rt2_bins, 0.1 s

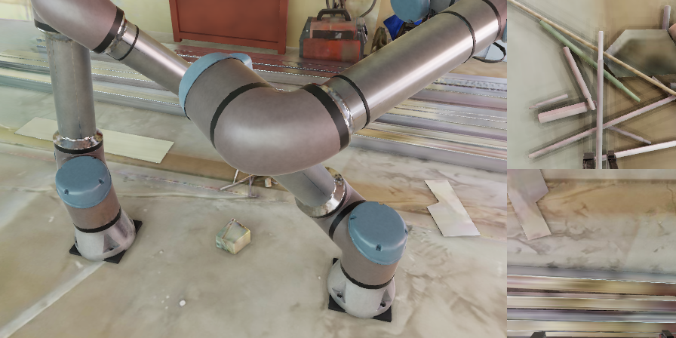R 371 -398 413, 46 0 -89, 2 100 1, 88. L 397 61 41, 0 0 -100, -99 14 0, 12. Camera -533 -204 795, 74 18 -65, 23 -97 0

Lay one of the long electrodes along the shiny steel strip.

0 128 128 128 128 128 128 0 128 127 126 128 128 128 221
